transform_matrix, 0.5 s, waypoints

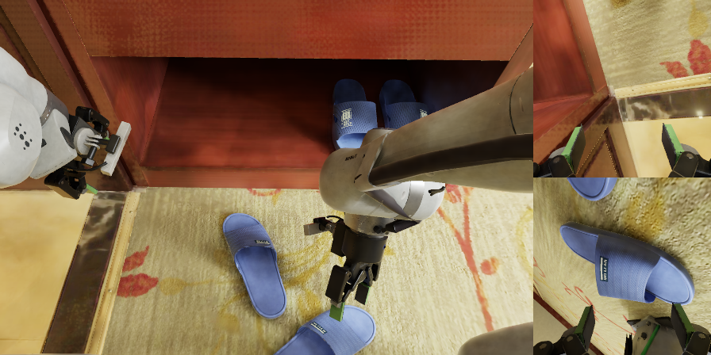R 153 -121 81, -63 20 -75, 44 -71 -56, 87. L 389 325 252, 25 -13 -96, -92 28 -28, 87. Camera -46 47 801, 58 -4 -81, -6 -100 0
right matrix: 0.643 0.435 -0.630 0.153 0.677 -0.708 0.203 -0.121 -0.357 -0.557 -0.750 0.081; gripper: 0.087
left matrix: -0.303 -0.919 0.251 0.389 -0.952 0.279 -0.126 0.325 0.046 -0.277 -0.960 0.252; gripper: 0.087

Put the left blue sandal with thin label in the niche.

right matrix: 0.646 0.439 -0.624 0.132 0.678 -0.706 0.205 -0.111 -0.350 -0.556 -0.754 0.059; gripper: 0.088
left matrix: -0.303 -0.919 0.254 0.390 -0.952 0.279 -0.126 0.326 0.045 -0.280 -0.959 0.253; gripper: 0.088
